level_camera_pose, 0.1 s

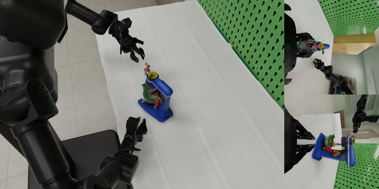R -3 975 592, 31 32 89, 94 0 -33, 15. L -9 802 855, 56 24 -79, -82 -1 -58, 30. Camera 1050, 0 79 61, 100 0 0
R499744398531532589594500467015 L498700464556524421418499442030

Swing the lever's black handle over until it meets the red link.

R500739400539532587592495461016 L494706466552522418417492445031
